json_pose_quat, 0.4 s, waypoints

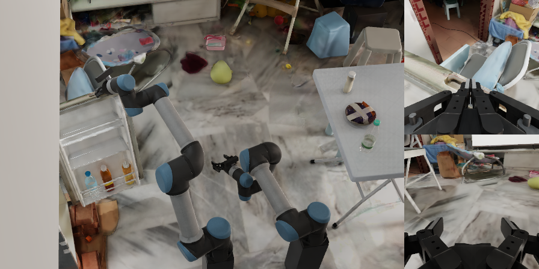R 667 112 325, 86 41 -29, 41 -91 -5, 85. L 655 736 1041, 56 52 -64, 68 -73 1, 1. Camera -1178 539 2800, 64 -11 -76, -17 -98 0
{"right": {"position": [0.667, 0.112, 0.325], "rotation": [0.145, -0.788, -0.156, -0.577], "gripper": 0.085}, "left": {"position": [0.655, 0.736, 1.041], "rotation": [0.152, -0.844, -0.332, -0.394], "gripper": 0.001}}

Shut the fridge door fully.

{"left": {"position": [0.619, 0.729, 1.036], "rotation": [0.164, -0.836, -0.352, -0.387], "gripper": 0.000}}
